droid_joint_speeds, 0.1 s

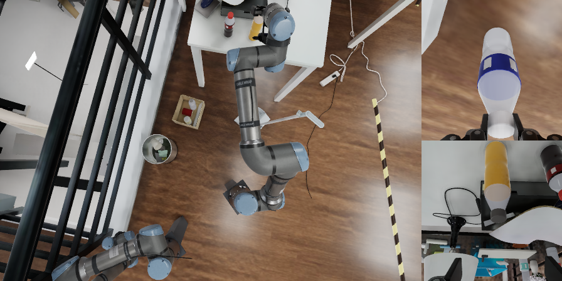R joints -118 -122 -47 -51 81 187, 696 -843 1048, 59 -48 -65, 63 77 0, 88. L joints -15 -167 -121 22 120 95, 104 668 212, -47 18 -86, -34 -94 0, 29. Camera 302 -260 1837, 8 -6 -99, -58 -82 0

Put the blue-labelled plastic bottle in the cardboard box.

[0.00, 0.00, 0.00, 0.00, 0.00, 0.00, 0.00, -0.04, 0.46, -0.33, -0.18, -0.03, 0.01, 0.99]
